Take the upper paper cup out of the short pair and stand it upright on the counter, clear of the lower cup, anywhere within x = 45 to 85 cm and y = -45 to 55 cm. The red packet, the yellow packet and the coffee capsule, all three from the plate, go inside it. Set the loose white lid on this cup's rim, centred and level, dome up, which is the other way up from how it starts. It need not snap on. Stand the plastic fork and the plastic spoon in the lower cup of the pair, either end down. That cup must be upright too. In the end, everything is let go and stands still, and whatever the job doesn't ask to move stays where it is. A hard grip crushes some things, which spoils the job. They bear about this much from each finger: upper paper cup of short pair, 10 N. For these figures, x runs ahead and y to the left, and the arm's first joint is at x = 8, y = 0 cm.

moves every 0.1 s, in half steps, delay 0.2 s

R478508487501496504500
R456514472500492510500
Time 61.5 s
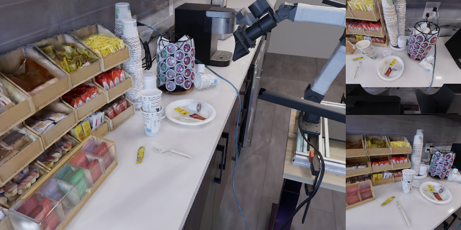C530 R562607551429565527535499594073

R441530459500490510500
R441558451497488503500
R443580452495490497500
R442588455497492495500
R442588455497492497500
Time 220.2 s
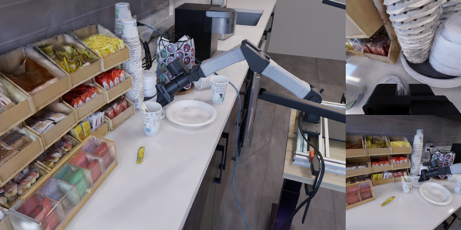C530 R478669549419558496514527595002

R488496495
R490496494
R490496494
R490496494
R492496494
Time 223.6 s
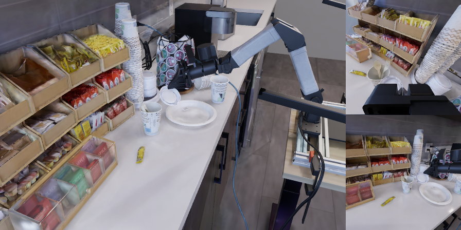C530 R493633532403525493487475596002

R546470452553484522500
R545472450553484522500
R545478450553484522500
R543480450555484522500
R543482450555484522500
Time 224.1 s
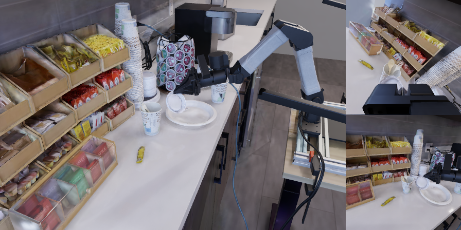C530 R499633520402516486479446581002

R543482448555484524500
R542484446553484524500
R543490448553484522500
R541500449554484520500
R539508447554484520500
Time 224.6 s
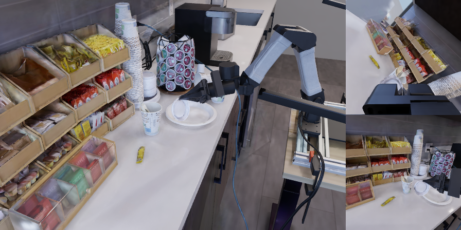C530 R504632507403508477480421558002

R538514445554484520500
R538528445556484517500
R540536445555486515500
R539534447555486515500
R538530445555484515500
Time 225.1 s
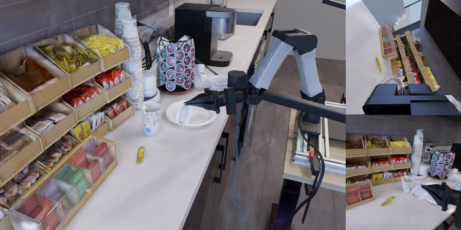C530 R508632493406501466488406530002

R539524447556484517500
R538522445554484520500
R540524443554482520500
R539526441554482520500
R540524443554482520500
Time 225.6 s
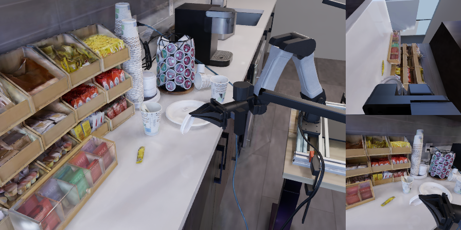C530 R513635480410503456497400500002

R539522441555482522500
R532514463541486517500
R530520470534488514500
R527522475530490513500
R526530473530488511500
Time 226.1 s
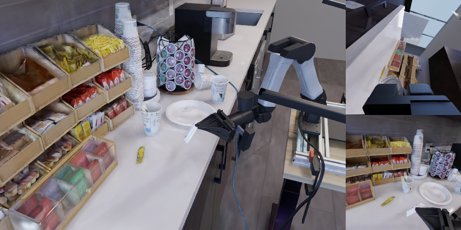C530 R517639469415507448509404472002

R525526477525490508500
R518520489516494508500
R516514496510496506500
R514518499507496504500
R512518499507496502500
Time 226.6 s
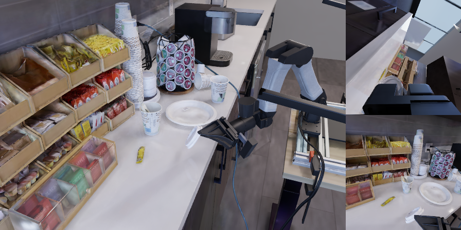C530 R519643464417510446515409461002

R512516499505496503500
R512514499505496503500
R512508499
R510502500
R510496500
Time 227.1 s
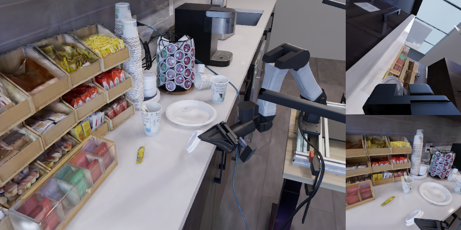C530 R519648464417511446515410459002

R510494500
R510494500
R510494500
R510500500
R511502502
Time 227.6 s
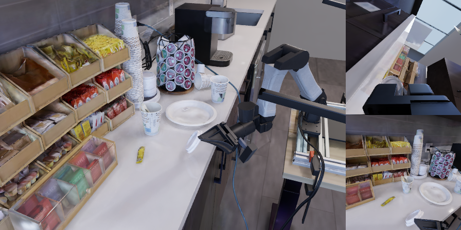C530 R519648464417510446516410459002

R508502500
R506500499
R502496500
R502496500
R500494500
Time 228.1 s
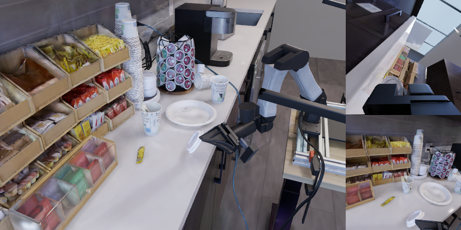C530 R520648464417511445517411458002

R500494500
R498494500
R498494500
R500494500
R498494500
R498494500
R498502500
R498510500
R498522500
R496536501
R496542501
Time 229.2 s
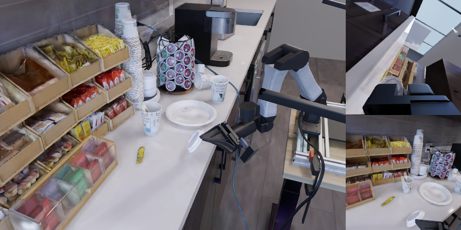C530 R521647464417508445519411459002

R496538501
R496522499500500498514
R497516497500500498507
R501520494494502491508
R506524492487502482500
